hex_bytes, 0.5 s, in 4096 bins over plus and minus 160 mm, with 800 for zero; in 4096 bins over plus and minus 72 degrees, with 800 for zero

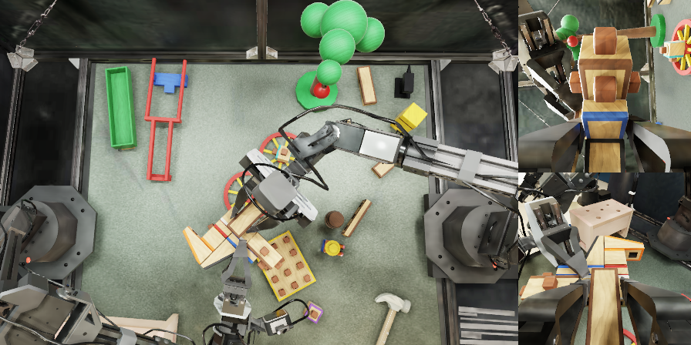R -30 643 9, -65 46 -60, -70 -8 71, 31. L -34 677 -34, 25 0 97, -8 100 2, 31. Camera 861, 0 99 15, 100 0 0

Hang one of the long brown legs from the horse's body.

7E280881182C7BB808FFF80C8028018028097FBFFF
